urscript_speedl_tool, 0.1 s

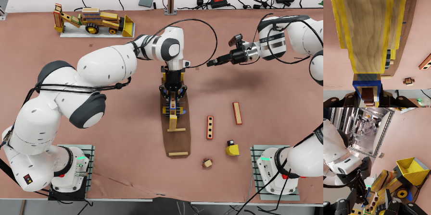R 223 876 523, -97 12 -22, 4 94 35, 53. L 33 916 327, 0 71 -70, 100 0 -1, 32. Camera 1057, -2 95 31, 100 3 0

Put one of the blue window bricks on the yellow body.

speedl(in_tool([0.000, 0.000, 0.000, 0.00, 0.00, 0.00]), a=5) # right
rq_move(104) # right
speedl(in_tool([0.006, -0.002, -0.004, 0.00, 0.00, 0.00]), a=5) # left
rq_move(255) # left
